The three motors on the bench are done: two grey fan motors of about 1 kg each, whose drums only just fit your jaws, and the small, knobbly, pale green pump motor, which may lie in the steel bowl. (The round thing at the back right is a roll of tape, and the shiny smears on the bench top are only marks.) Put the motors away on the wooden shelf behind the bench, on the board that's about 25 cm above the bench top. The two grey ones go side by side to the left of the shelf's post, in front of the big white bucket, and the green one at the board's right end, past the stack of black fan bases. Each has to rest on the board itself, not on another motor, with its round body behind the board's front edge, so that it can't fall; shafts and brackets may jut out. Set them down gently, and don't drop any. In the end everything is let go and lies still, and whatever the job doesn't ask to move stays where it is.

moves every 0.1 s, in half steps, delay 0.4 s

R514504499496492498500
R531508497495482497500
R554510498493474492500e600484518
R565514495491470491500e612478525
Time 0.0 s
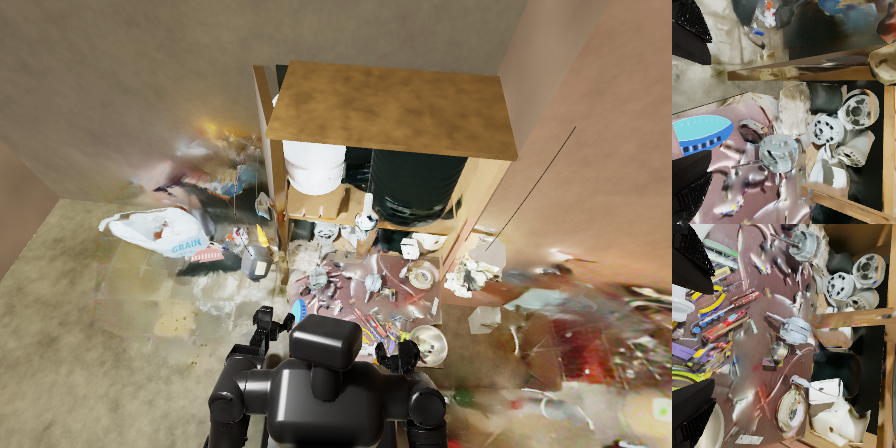C555 R552836354491558581599500511083e563765223 L442839383515560579598499481082e423787251

R570514493490468490500
R571516491490470490500
R572516494491470488500
R569516495491468491500
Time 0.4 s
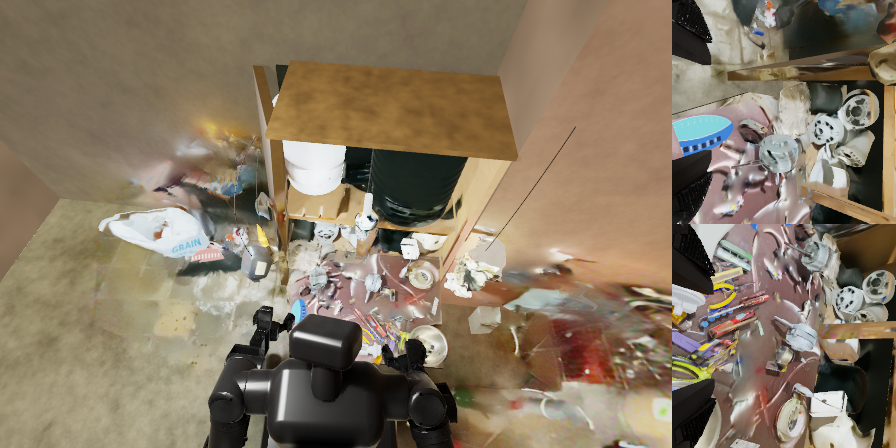C555 R560838353478562575596499529083e575764226 L442839383515560579598499481082e423787251

R571514496490468492500
R573516497490470490500
R571516496490470490500
R569514495490468492500
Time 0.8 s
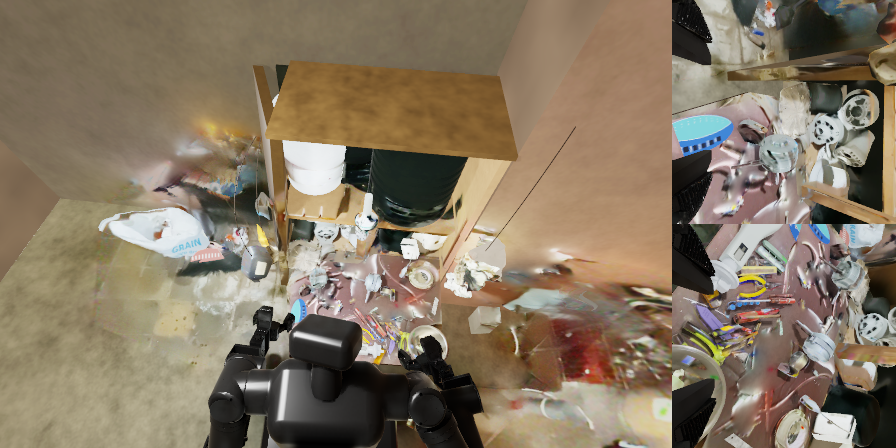C555 R572841351465569564586496551083e591759233 L442839383515560579598499481082e423787251

R571516496491468491500
R573516497491470491500
R566522496489470491500
R563530498489470491500
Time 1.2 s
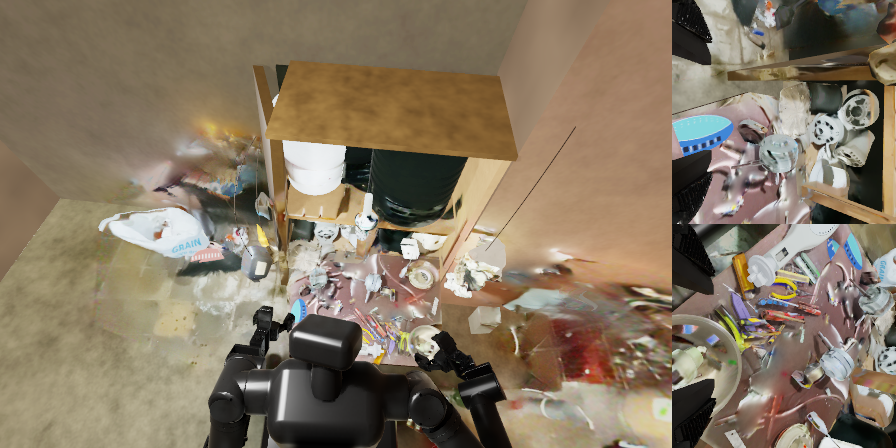C555 R584844349455575549571497570083e604755242 L442839383515560579598499481082e423787251

R546542503492474493500
R532548504494480494500
R520544502494484494500
R516534504496488495500
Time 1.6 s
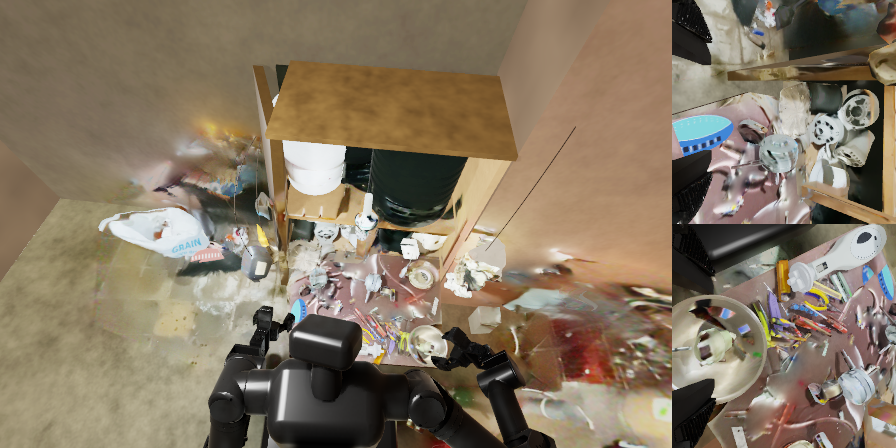C555 R597848348450581532553498585083e612753254 L442839383515560579598499481082e423787251

R510518503498494499500
R504516502
R500518504498498499500
R498516504
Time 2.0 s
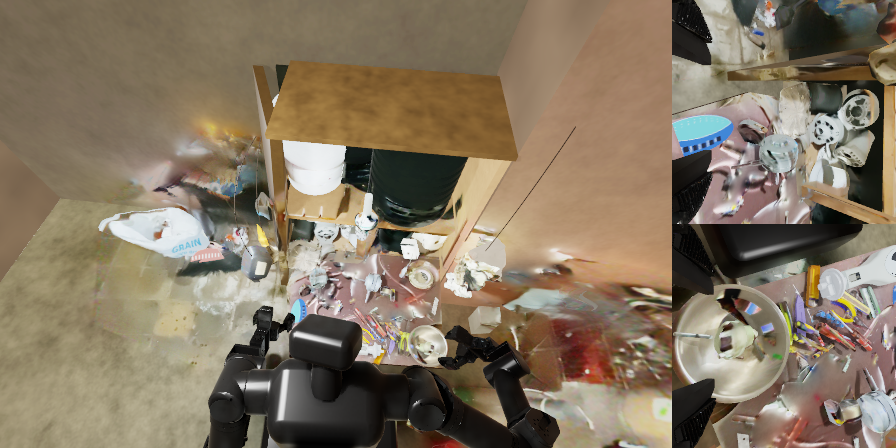C555 R602856349450583524542499591083e616754264 L442839383515560579598499481082e423787251

R498514504500498500500
R496516503
R496516503500498500500
R496514503
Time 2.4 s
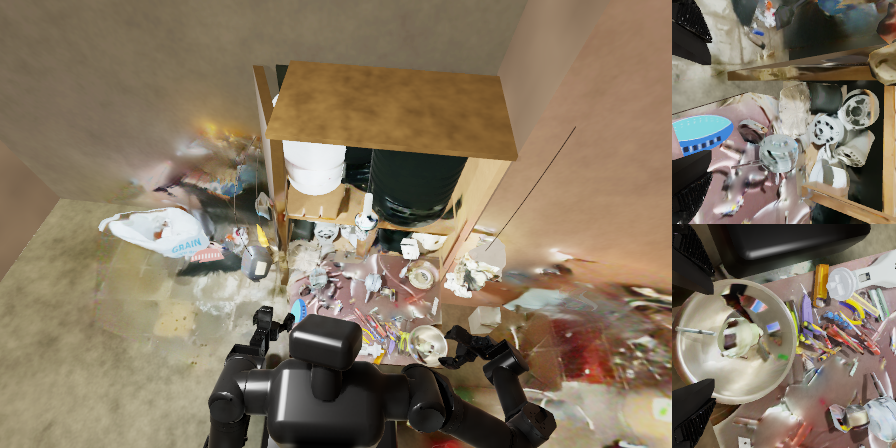C555 R602859350450584522540500592083e616756268 L442839383515560579598499481082e423787251

R499508502
R500504500
hold
hold
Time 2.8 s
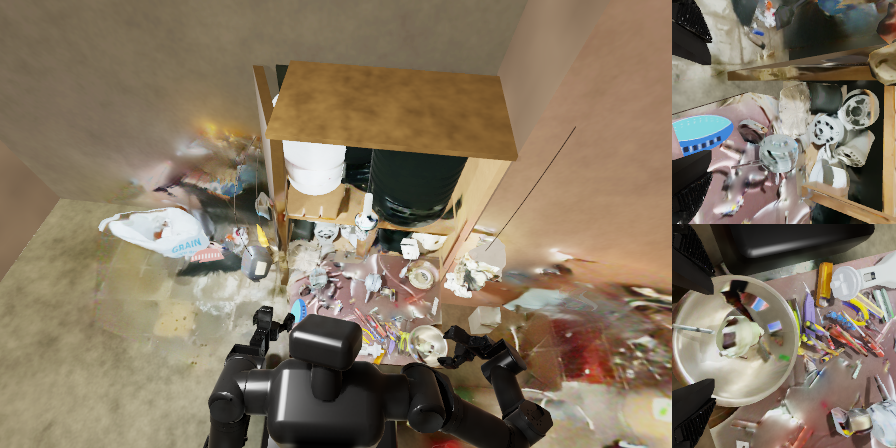C555 R602862351450584522539499592083e615758269 L442839383515560579598499481082e423787251

hold
hold
hold
hold
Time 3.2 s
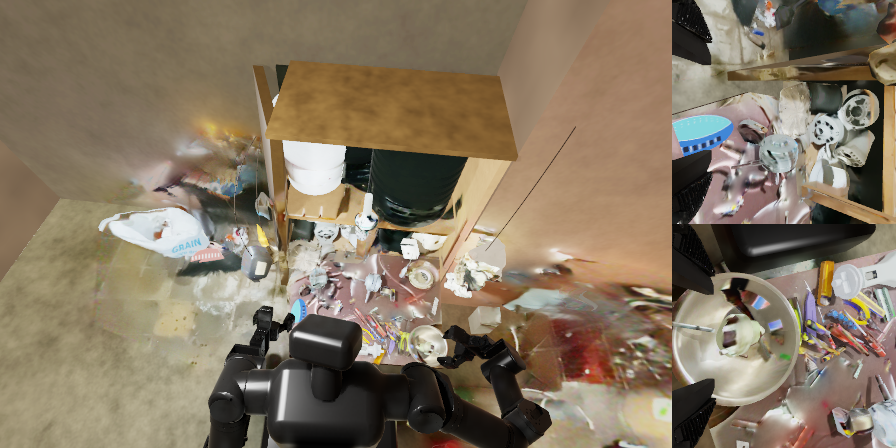C555 R602862351450584522539500592083e615760270 L442839383515560579598499481082e423787251

R492518502
R483534506
R477542508
R480540512500502500500
R486526508
R489520508
R492520507
R488520505
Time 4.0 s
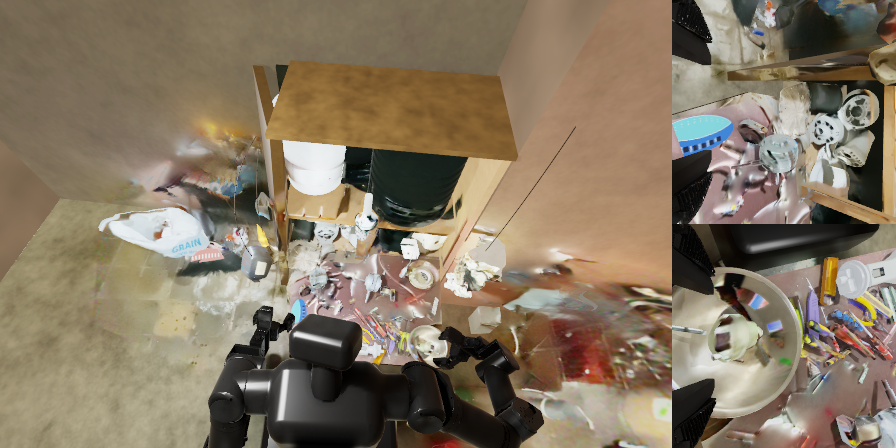C555 R598870352450584521539500592083e612764272 L442839383515560579598499481082e423787251

R493514505
R495510504
R495512502
R492514502
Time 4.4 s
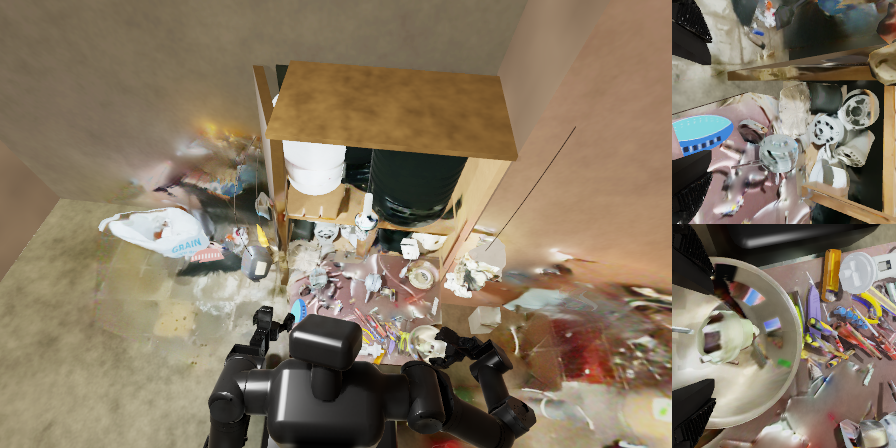C555 R596873353450584522539500592083e610767273 L442839383515560579598499481082e423787251

R493514501
R493514501
R496510498498502499460
R497506496498502499460
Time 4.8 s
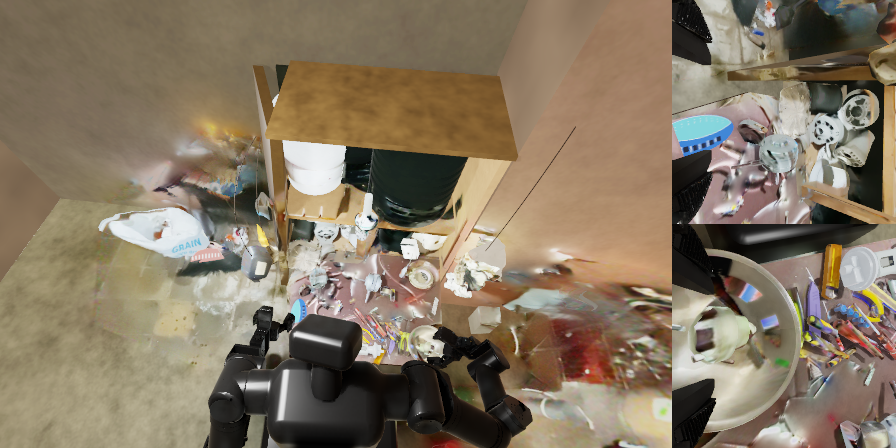C555 R594876354450584522540499592083e609770275 L442839383515560579598499481082e423787251

R500504496498500499460
R500502496499500502460
R500502496499500502460
R500504496498500499460
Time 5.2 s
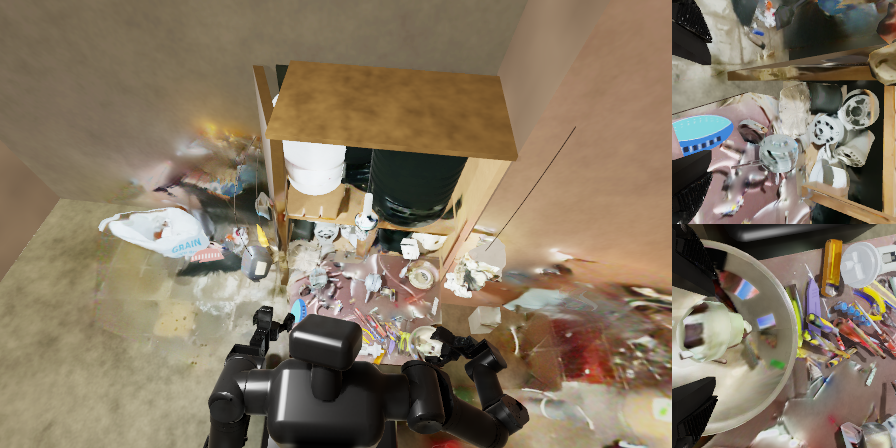C555 R593877355450584522540499592073e608771275 L442839383515560579598499481082e423787251

R499502497498500499460
R499502497
R500502496
R500502496
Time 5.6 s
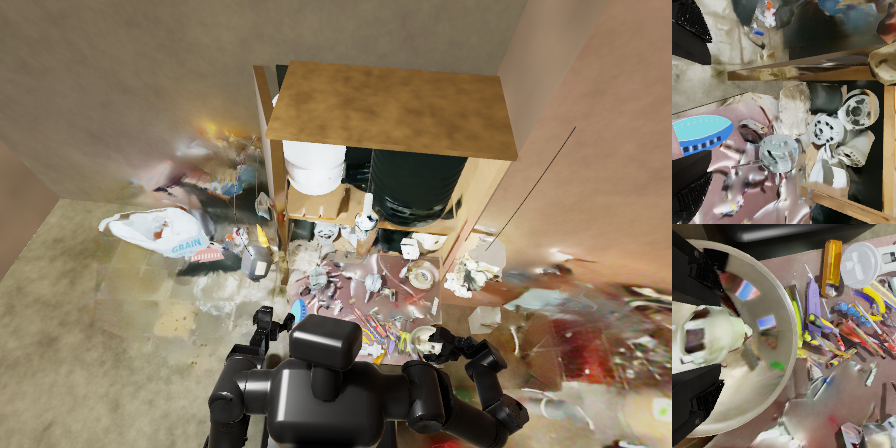C555 R593877355450584522540500592058e608771275 L442839383515560579598499481082e423787251

R500502496
R500502496
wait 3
R501474498
R501446498
R502406517504504500490
R501380535508506502490
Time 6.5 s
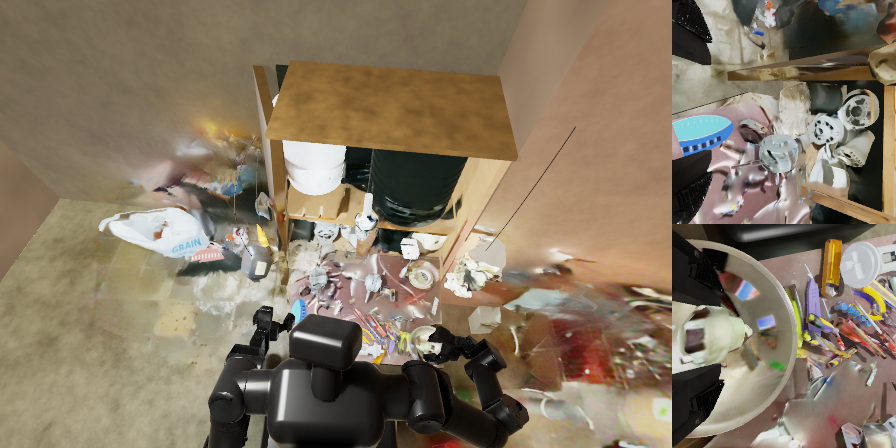C555 R593877355450584522540500592058e608770275 L442839383515560579598499481082e423787251

R501382553512516502490
R502390567514526503490
R501410573516530504490
R502426579516532504490
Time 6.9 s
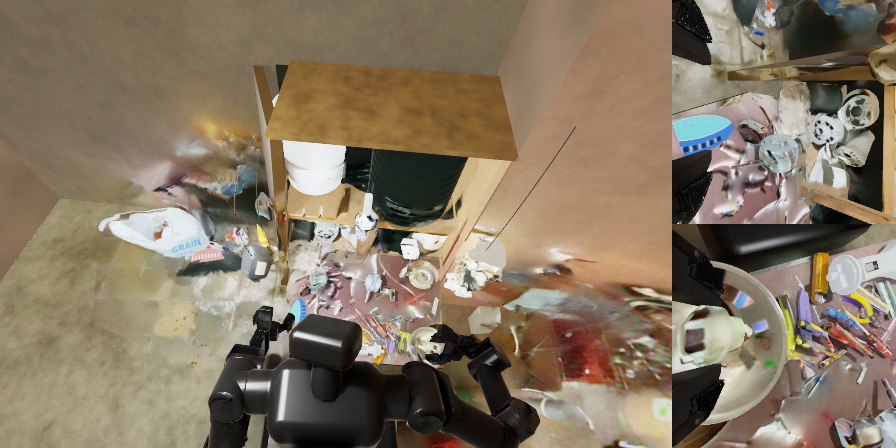C555 R594863354450584522543502590058e613762269 L442839383515560579598499481082e423787251

R500438578515534506490
R503440582517534507490
R503438582518532505490
R503438582516532504490
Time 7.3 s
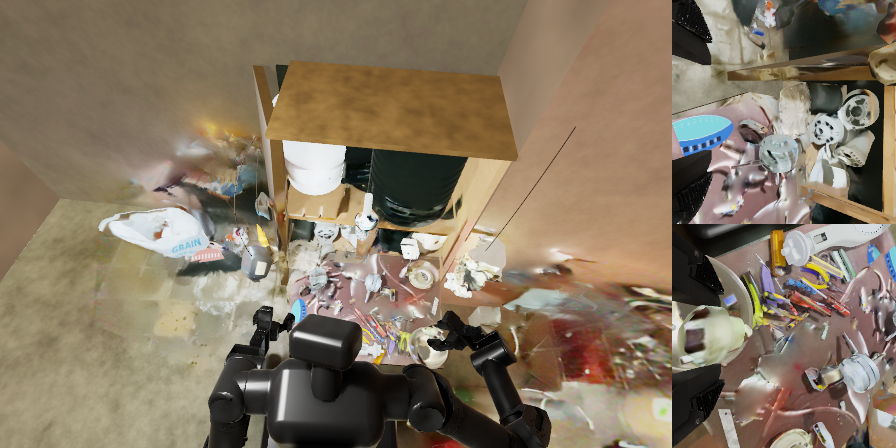C555 R595848366455581538562497578058e614758265 L442839383515560579598499481082e423787251

R503436582516532504490
R503436582518532505490
R503436582518534505490
R504436580518534505490
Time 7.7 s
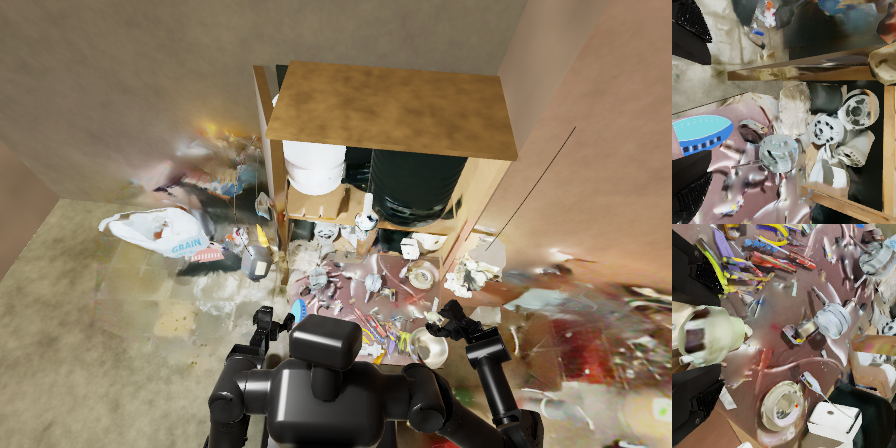C555 R596839379464576554580495560058e611763264 L442839383515560579598499481082e423787251

R501434581518532505490
R501434581518532505490
R503434582518534505490
R505434583517534507490
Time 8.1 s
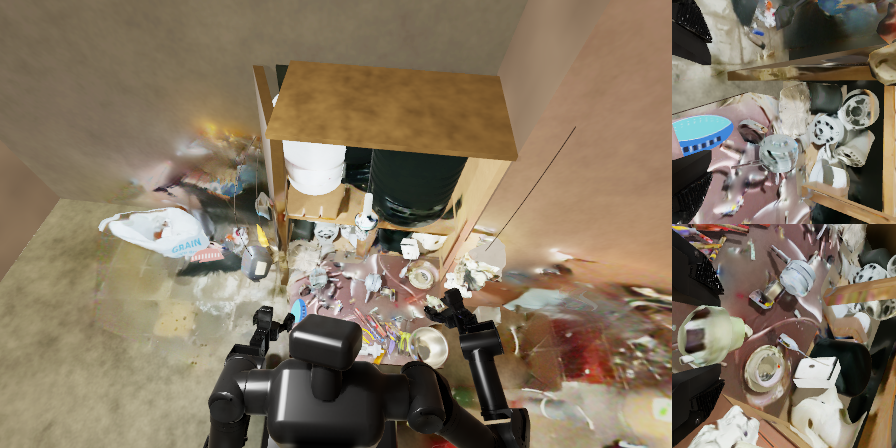C555 R597831392477570568592493538058e605772268 L442839383515560579598499481082e423787251

R505436583515528506490
R509440583514526503490
R511452568512522502490
R511458568511520504490
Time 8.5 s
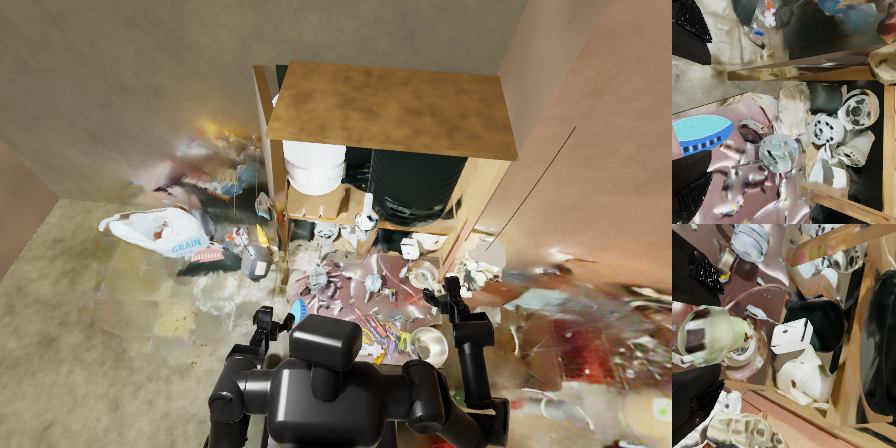C555 R598824404491565576598494516058e599780275 L442839383515560579598499481082e423787251

R519460572511520504490
R521458578511520504490
R524462577510516503490
R525466578508514502490
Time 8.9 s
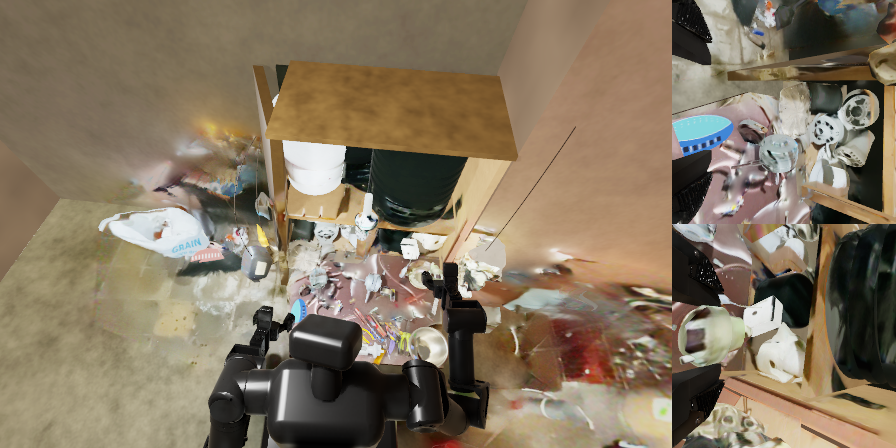C555 R600816418505559580600496497058e590787290 L442839383515560579598499481082e423787251

R529470575508514502490
R527472575508510502490
R527478567506506501490
R524480556504504500490
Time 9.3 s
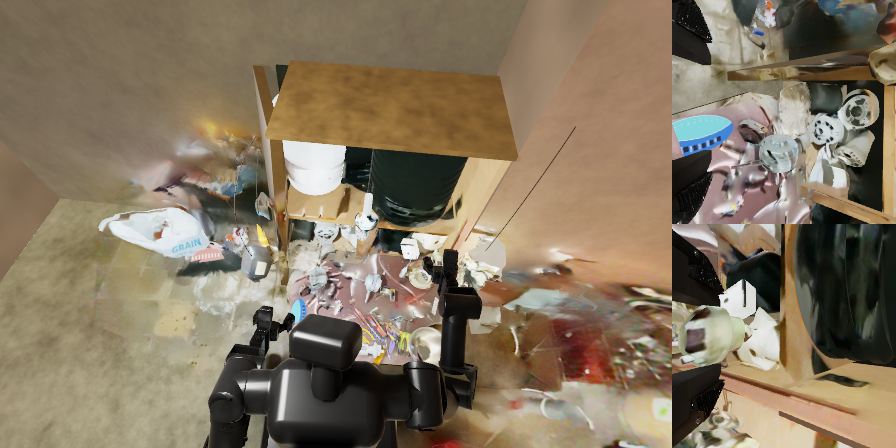C555 R605812432514556581599498485058e585787303 L442839383515560579598499481082e423787251

R521480546504504500490
R520480534504504500490
R518480530
R515480527
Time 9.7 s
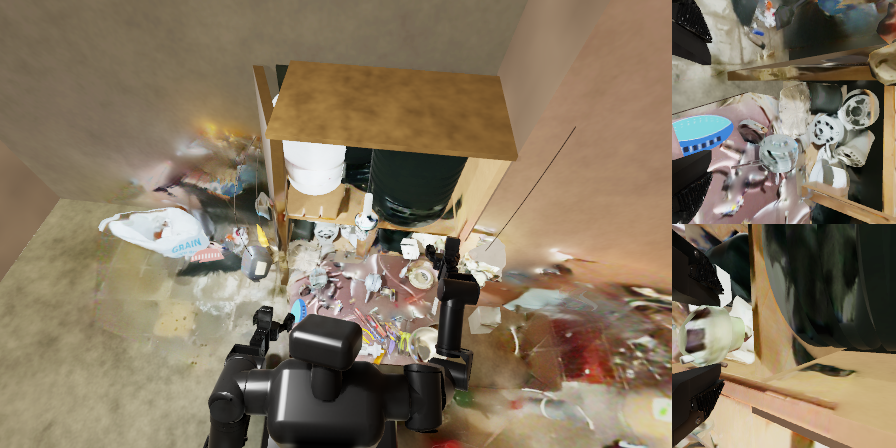C555 R608811444517555582598499480058e584784313 L442839383515560579598499481082e423787251

R516480525505500498490
R515480522
R513480521
R513480521
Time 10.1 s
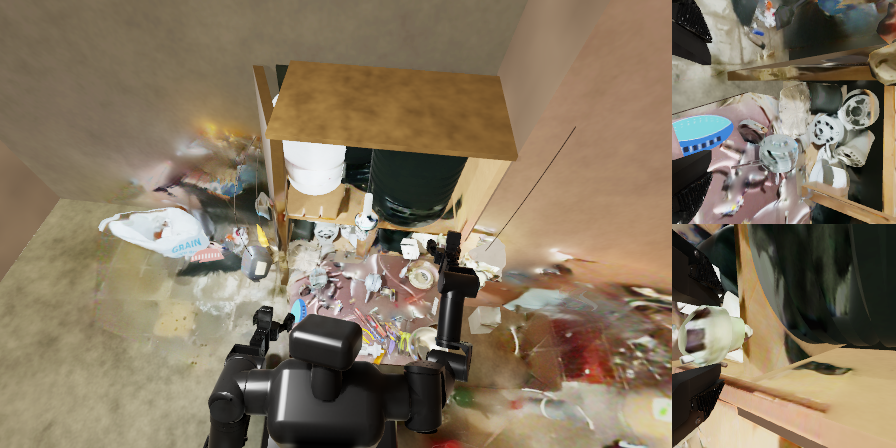C555 R610811449517555581598500479058e584782318 L442839383515560579598499481082e423787251

R513480521
R512480516
R509478512
R509478509
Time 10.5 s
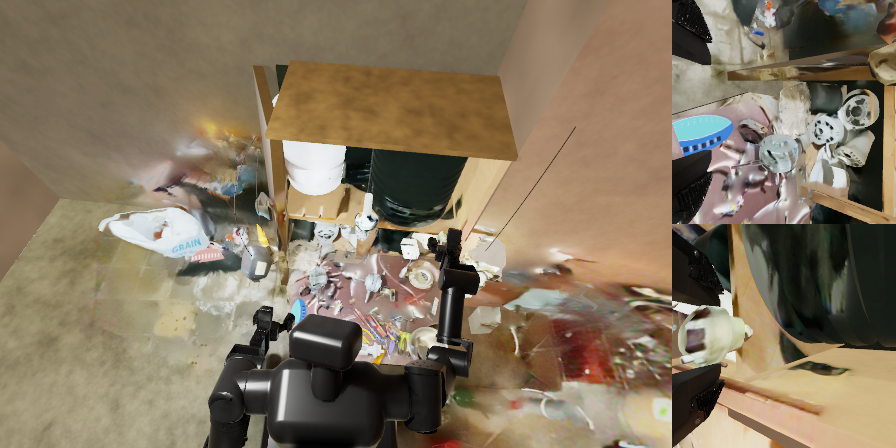C555 R612812452517555582598499480058e584780320 L442839383515560579598499481082e423787251

R509478509
R507478508
R507478508
R506482506
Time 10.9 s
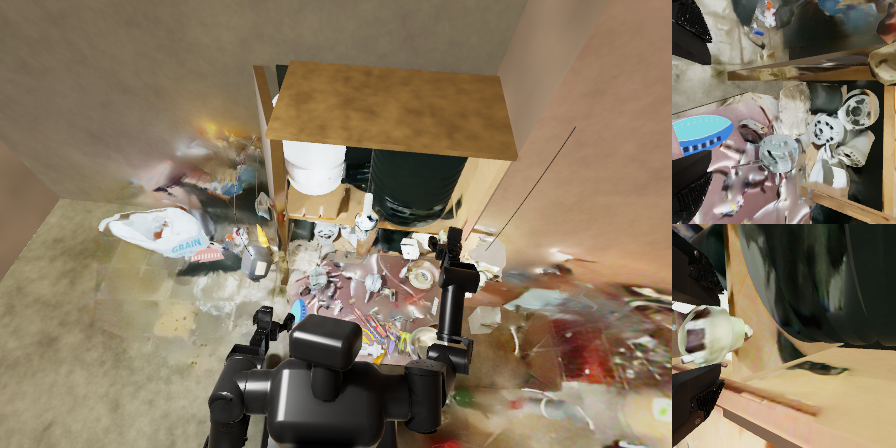C555 R612812453517555582598499480058e585779321 L442839383515560579598499481082e423787251

R505488503
R504494502
hold
hold
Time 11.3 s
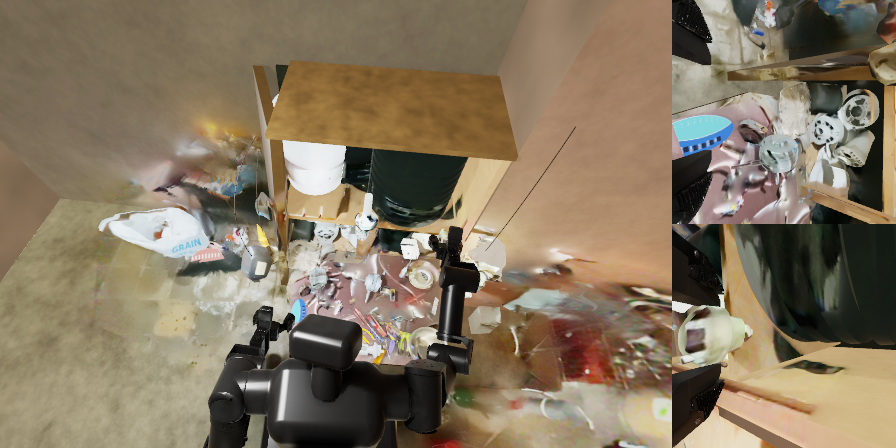C555 R613810454518554582598499480058e585779322 L442839383515560579598499481082e423787251

hold
hold
R503502524
R504502550
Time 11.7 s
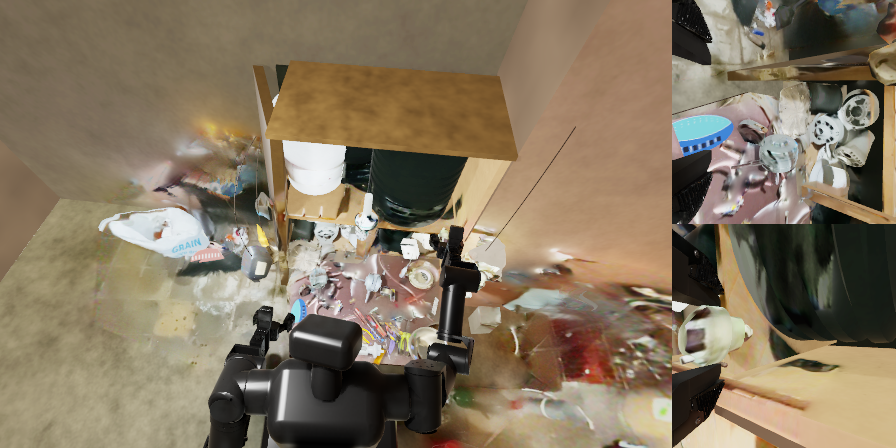C555 R613809454518553583598499479058e585778323 L442839383515560579598499481082e423787251

R500504562501500503490
R498508558
R497510546
R497508530
R496510523
R496514520
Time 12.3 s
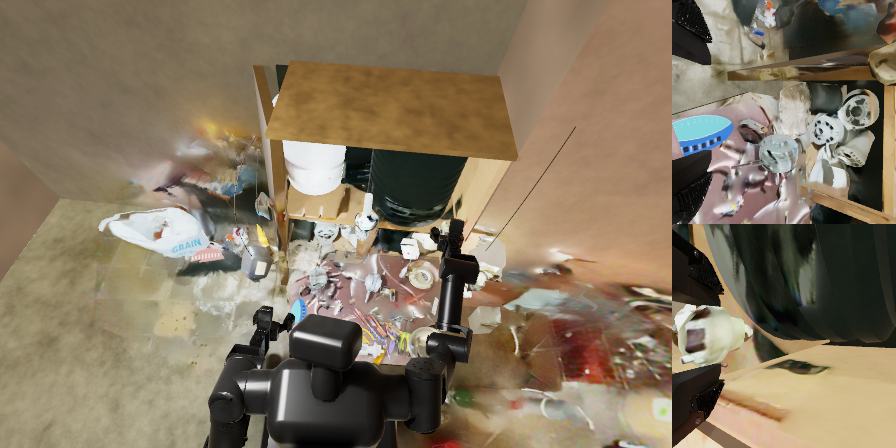C555 R615809465518553583598500479058e584773330 L442839383515560579598499481082e423787251

R495516518
R496514516
R497512514
R494508511
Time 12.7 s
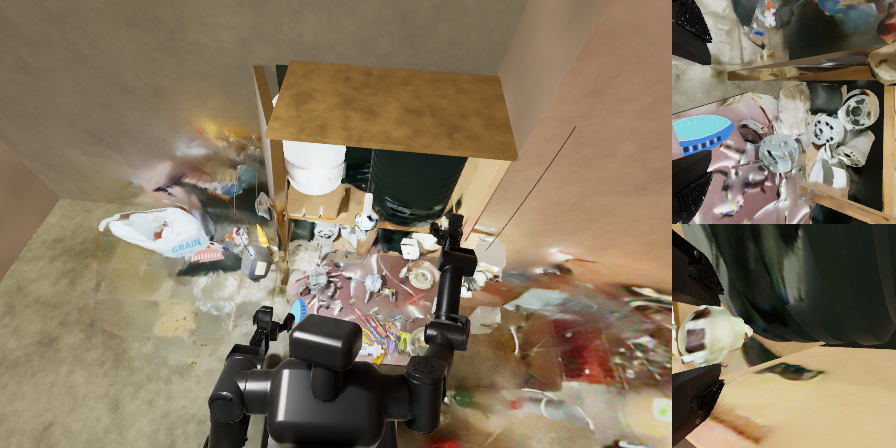C555 R616810470518553583598500478058e582767337 L442839383515560579598499481082e423787251

R493510505
R492514502
R493514501
R493512501
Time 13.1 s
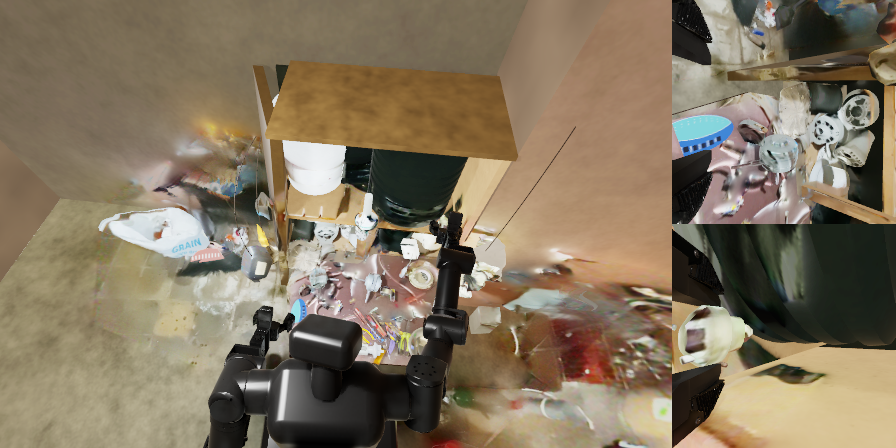C555 R617812473518553583598500478058e581765340 L442839383515560579598499481082e423787251

R495508502500500500514
R493506501500500500510
R493504501500500500508
R494508499
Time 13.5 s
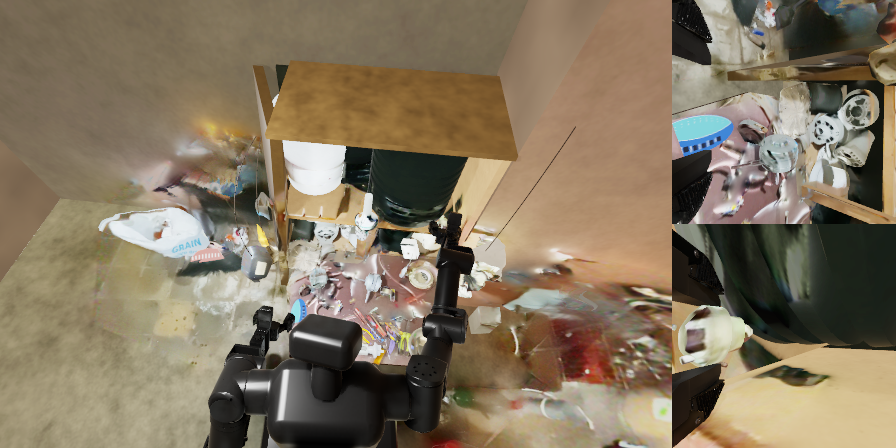C555 R617814473518553583598500478058e580764340 L442839383515560579598499481082e423787251

R492510498
R492510498
R492508498
R495506497
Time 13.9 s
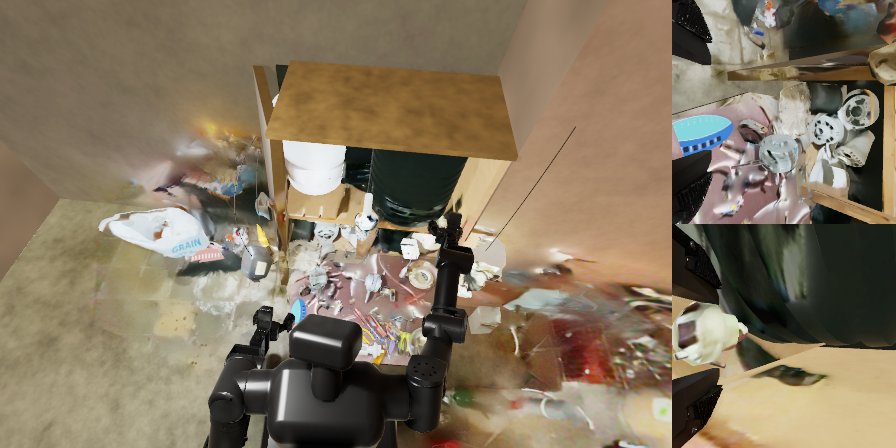C555 R617813473519552583598500478066e580764340 L442839383515560579598499481082e423787251

R496504498
hold
hold
hold
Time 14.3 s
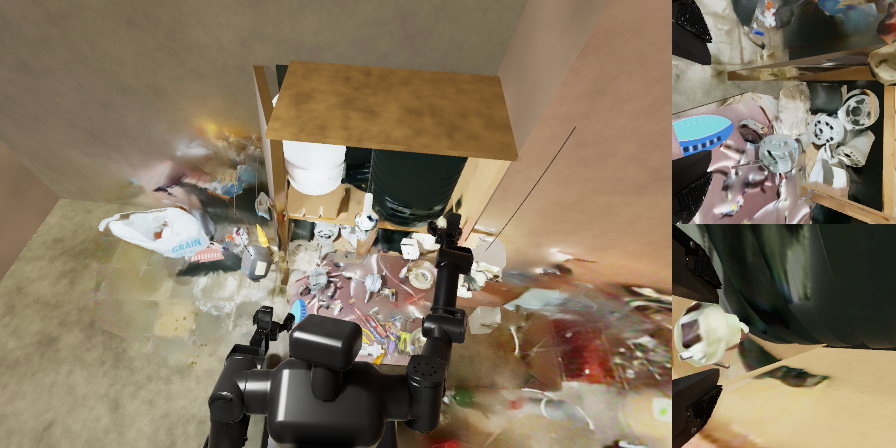C555 R616814473519552583598500478066e580765340 L442839383515560579598499481082e423787251

R499488490
R496476482
R500472475
R502478476
R501488478
R502490483
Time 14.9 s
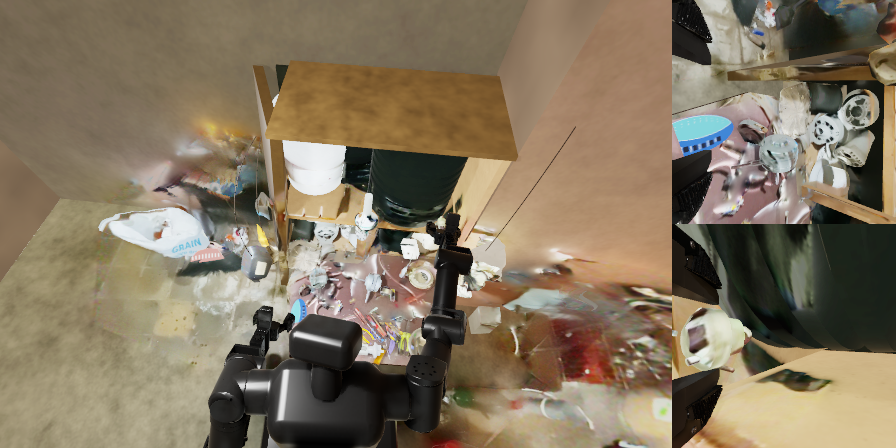C555 R614813471518553583598501479066e580767338 L442839383515560579598499481082e423787251

R504492484
R506494485
R504496484
R504496484
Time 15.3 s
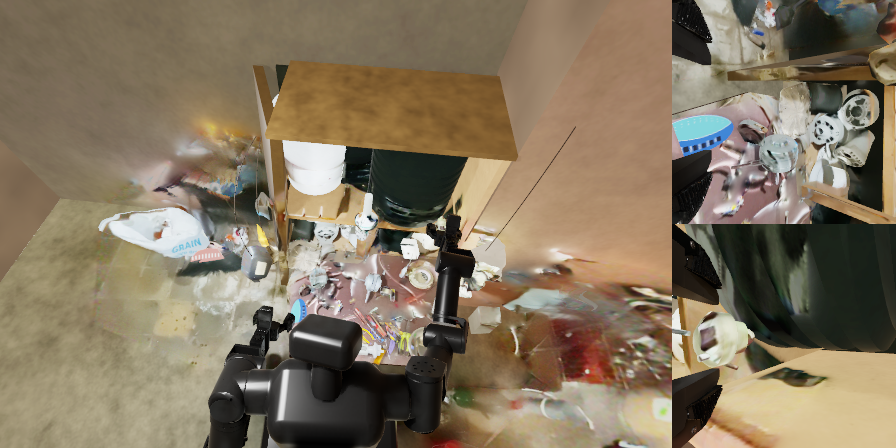C555 R613810467518553583598501479066e582771334 L442839383515560579598499481082e423787251

R503494486
R505496491
R506498497
R507498499
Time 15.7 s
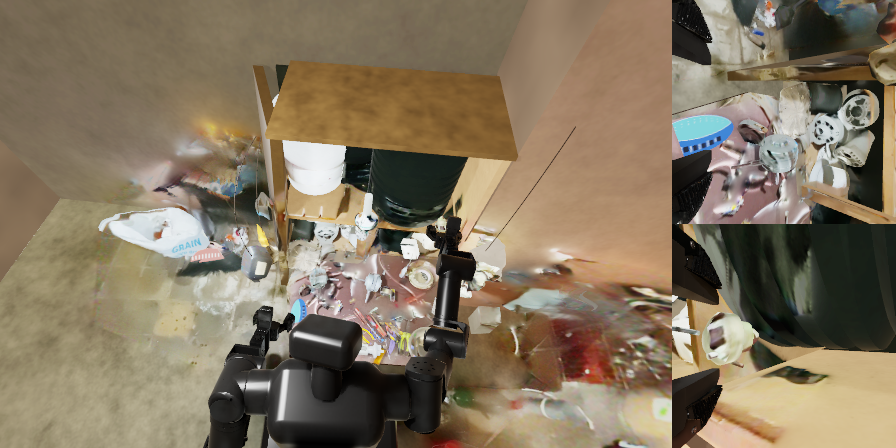C555 R612809464518553583598501479066e582773331 L442839383515560579598499481082e423787251

R507498499
R507498499
R507498499
R504500500
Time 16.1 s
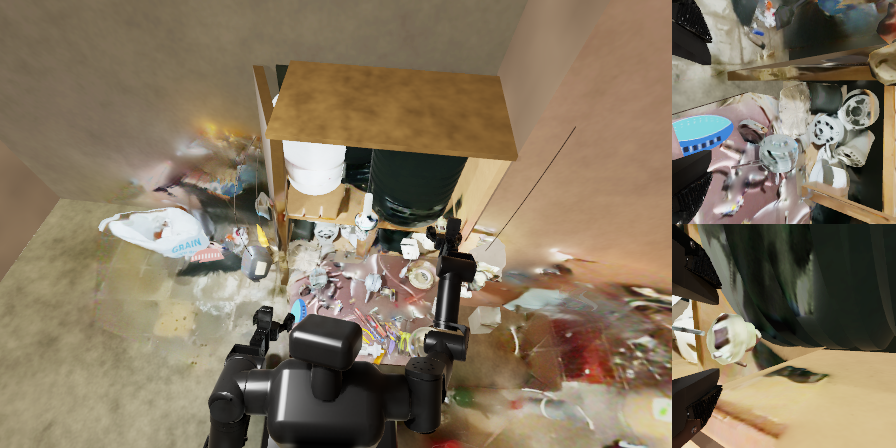C555 R612809463518553583598501479066e582774330 L442839383515560579598499481082e423787251

hold
hold
hold
hold
hold
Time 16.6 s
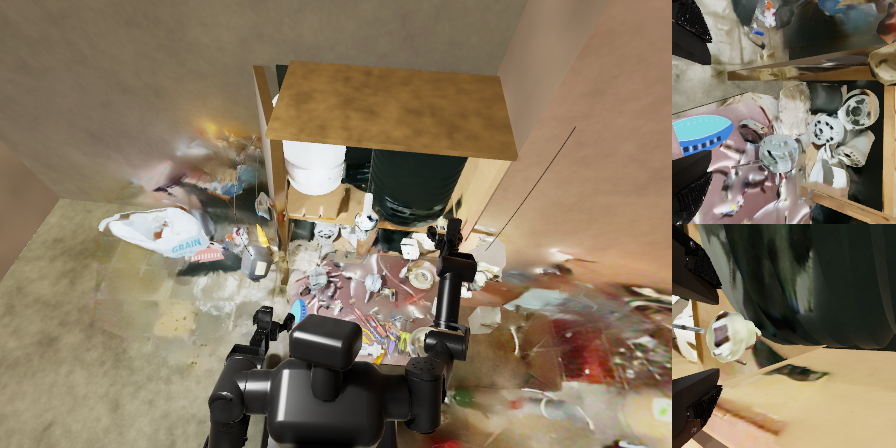C555 R613809463518553583598500478066e582774330 L442839383515560579598499481082e423787251

hold
R497502496500504500489
R496504491500508500489
R487506491499508502480
R487508491499508502485
R489504491502508501479
R490508490499508502485
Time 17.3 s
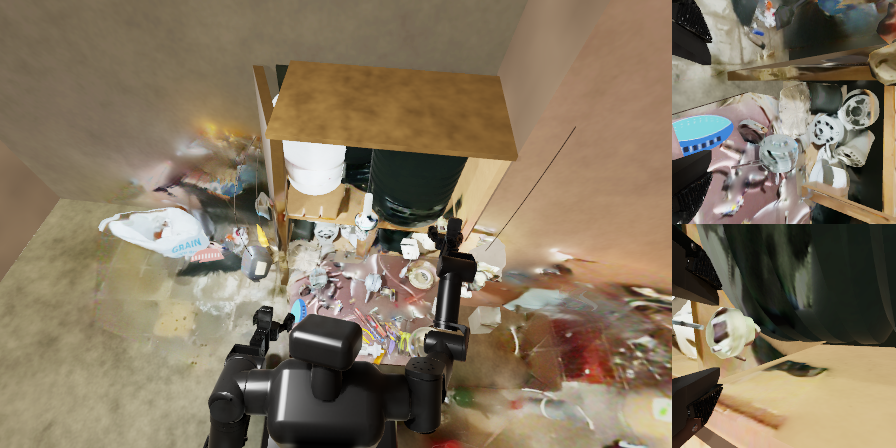C555 R614808463521552583597500476062e582774330 L442839383515560579598499481082e423787251

R490512492499508502482
R491510495502508501488
R492516498502508501487
R494522499499510502491
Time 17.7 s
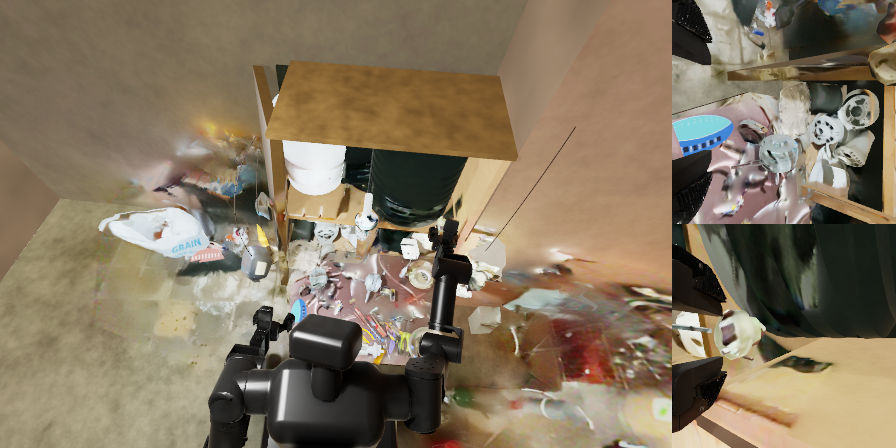C555 R612810461526553581595500469037e578777329 L442839383515560579598499481082e423787251

R499516511499506502493e504492509
R503508520e512482516
R513500521
R505502519
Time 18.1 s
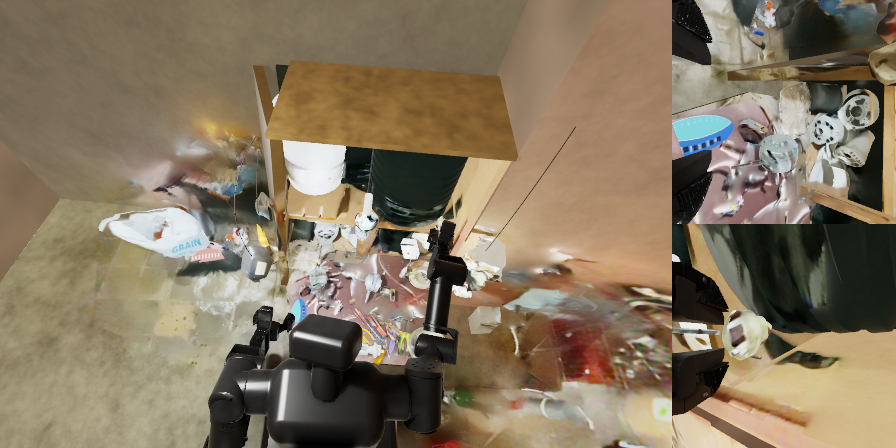C555 R612812460531553579593500464024e576778329 L442839383515560579598499481082e423787251

R505502516
R504502514
R504502514
R506500515
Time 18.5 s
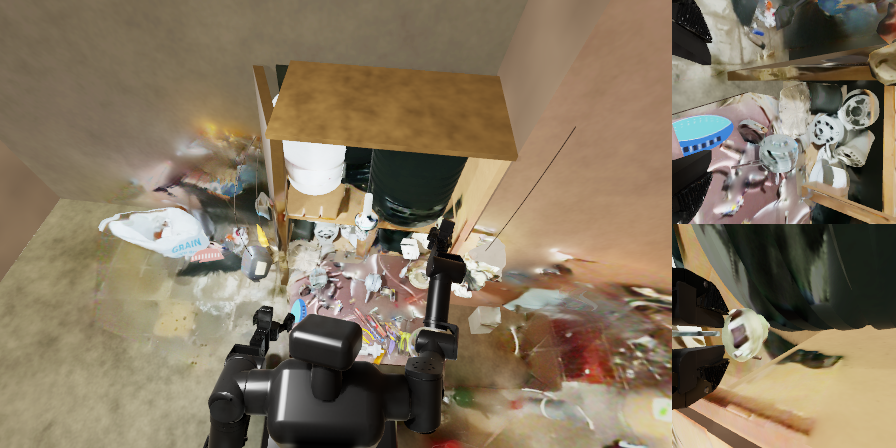C555 R613814464532553579593501462019e576776332 L442839383515560579598499481082e423787251

R505498512
R502498505e511490504
Re512494500
hold
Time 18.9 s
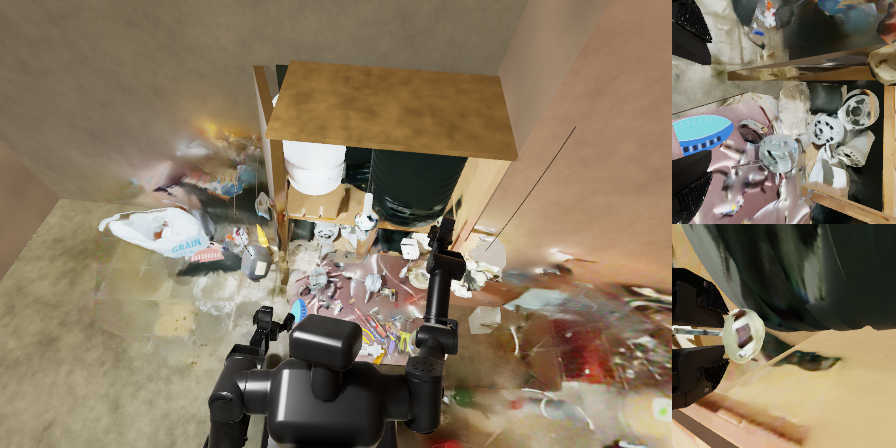C555 R614814467532553579593501462019e576773335 L442839383515560579598499481082e423787251

hold
hold
hold
hold
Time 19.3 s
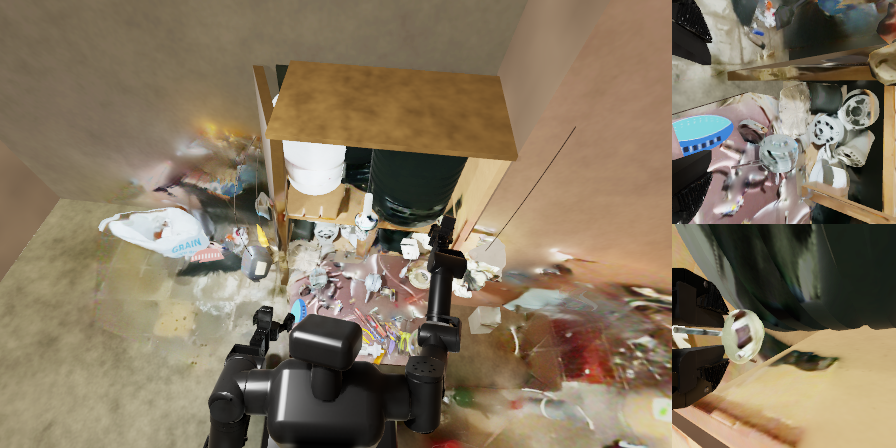C555 R614814467532553579593501462019e577772335 L442839383515560579598499481082e423787251

R495500493500500500505
R493500484500500500505
R488494475500500500515
R488490473500500500512
R490486476500500500509
R494492485
R493486480500500500511
